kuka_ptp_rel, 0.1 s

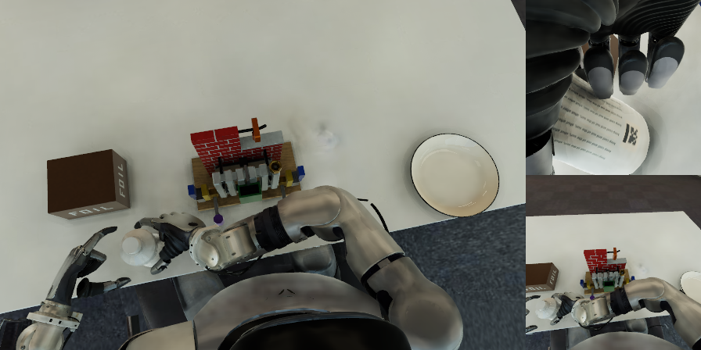R joints -64 11 100 13 61 28 -40, 146 230 62, -44 70 -56, -89 -43 16, 78, tips -16 -47 140, -16 -143 134, 3 -76 82, 19 -75 79, 34 -83 75. L joints 43 63 -10 29 -19 -67 0, 134 280 89, 22 -80 -56, 98 17 13, 79, tips -18 52 135, -18 147 127, 1 81 78, 15 83 79, 31 83 74. Camera 83 26 718, 28 -2 -96, -8 -100 0

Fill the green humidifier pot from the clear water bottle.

R: PTP_REL {A1 0.03, A2 0.00, A3 -0.04, A4 0.01, A5 0.02, A6 0.00, A7 0.13}
R: GRIP(83.3)
L: GRIP(82.6)
